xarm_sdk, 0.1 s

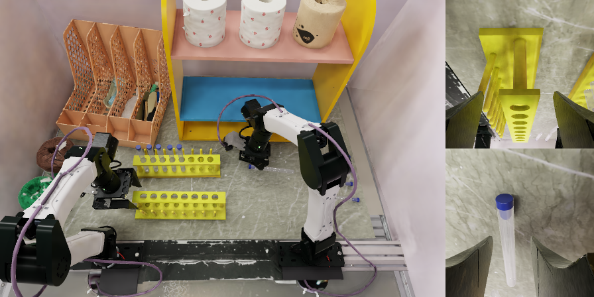R 307 -171 31, -8 14 -99, 99 -12 -10, 38. L 161 234 84, 0 -13 -99, 100 -2 0, 69. Camera -187 2 942, 52 -4 -85, -2 -100 4
right.set_servo_cartesian([307.1, -170.8, 31.2, -174.3, -7.5, 82.1])
right.set_gripper_position(355)
left.set_servo_cartesian([160.5, 234.3, 84.0, -179.9, 7.3, 88.8])
left.set_gripper_position(652)

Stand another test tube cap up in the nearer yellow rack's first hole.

right.set_servo_cartesian([299.8, -175.7, 17.1, -173.7, -5.7, 82.0])
right.set_gripper_position(358)
left.set_servo_cartesian([161.5, 234.5, 78.1, -179.9, 7.3, 88.8])
left.set_gripper_position(657)
